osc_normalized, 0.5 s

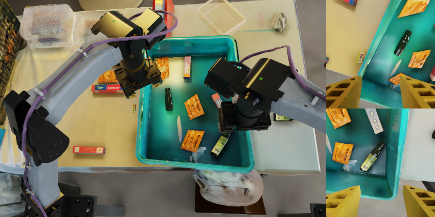R 214 -101 144, -1 4 -100, 9 -100 -4, 52. L 315 147 149, -6 -2 -100, 45 -89 -1, 46. Camera -1 0 846, 34 12 -93, 4 -99 -12

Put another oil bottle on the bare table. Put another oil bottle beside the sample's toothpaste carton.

[-0.083, 0.182, -0.040, -0.156, -0.066, -0.512, -0.12, 0.125, -0.195, -0.158, -0.059, -0.005, -0.300, -0.02]
